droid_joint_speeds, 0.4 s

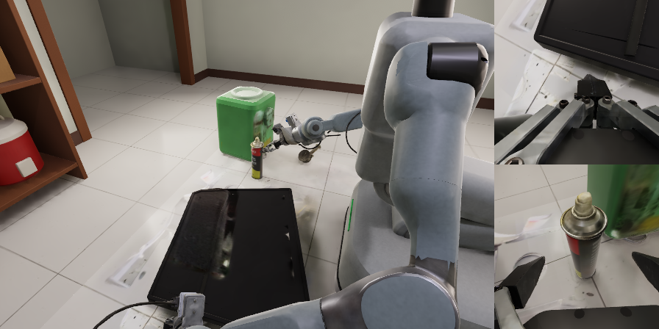R joints -79 56 13 107 51 -16 44, 452 -338 201, 74 -26 -62, -33 -95 1, 101. L joints 66 -40 -20 -58 -1 -20 45, 426 465 102, 52 -42 -74, -81 -51 -29, 0. Camera 115 732 852, 32 -77 -56, -93 -38 0

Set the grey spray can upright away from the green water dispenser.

[0.34, 0.07, -0.07, -0.49, -0.02, 0.04, -0.23, 0.00, 0.00, 0.00, 0.00, 0.00, 0.00, 0.00, 0.00, 1.00]
